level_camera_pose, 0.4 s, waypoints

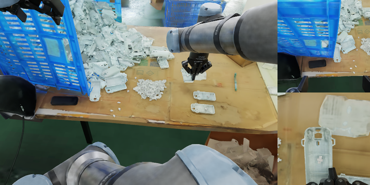R 250 645 720, 0 100 -1, 100 0 1, 2. L -248 273 521, 3 87 49, 99 3 -11, 88. Camera 714, 1 72 69, 100 -1 0
R563661430500600499600500501002 L438568380503587549599503489088

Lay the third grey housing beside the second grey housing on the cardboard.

R593667408499600500600501492000
